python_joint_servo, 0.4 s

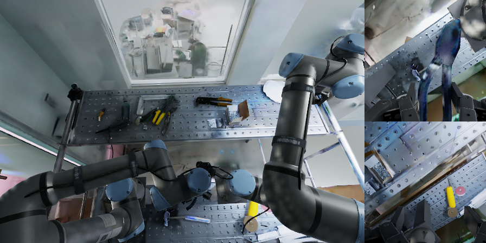R joints -111 -76 -91 -103 90 13, 307 -537 852, 0 0 -100, -57 -82 0, 81. L joints -162 -67 -127 -74 91 -39, -23 -65 649, 2 -2 -100, -55 -84 0, 51. Camera -117 -4 1531, 46 -2 -89, -4 -100 0
right.servo_j([-1.935, -1.328, -1.593, -1.793, 1.577, 0.232])
right.gripper.move(0.081)
left.servo_j([-2.821, -1.176, -2.222, -1.295, 1.586, -0.681])
left.gripper.move(0.051)

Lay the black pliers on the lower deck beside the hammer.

right.gripper.move(0.082)
left.servo_j([-3.120, -0.897, -2.441, -1.359, 1.589, -0.662])
left.gripper.move(0.011)
